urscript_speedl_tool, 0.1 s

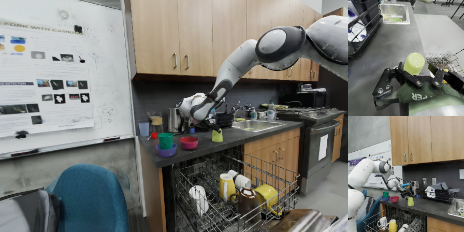R 287 223 850, 72 63 27, 37 -3 -93, 88. Camera 292, -1 11 99, 100 6 0

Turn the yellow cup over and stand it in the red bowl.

speedl(in_tool([-0.007, 0.000, 0.039, 0.00, 0.00, 0.00]), a=5)
rq_move(1)
